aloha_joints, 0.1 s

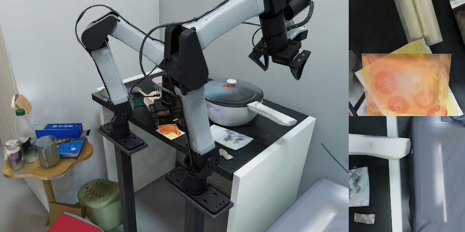R joints -13 76 98 -84 -5 -12, 272 -239 318, 48 -2 -88, 0 -100 2, 98. L joints -37 74 38 -56 -10 -99, 157 109 46, 8 15 -99, 89 -46 0, 88. Camera -496 -650 628, 58 65 -49, 74 -67 0
[-0.640, 1.294, 0.669, -0.975, -0.167, -1.733, 0.90, -0.232, 1.331, 1.718, -1.463, -0.093, -0.213, 1.00]

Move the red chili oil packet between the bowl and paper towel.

[-0.615, 1.316, 0.644, -0.932, -0.172, -1.687, 0.90, -0.232, 1.331, 1.718, -1.463, -0.093, -0.213, 1.00]
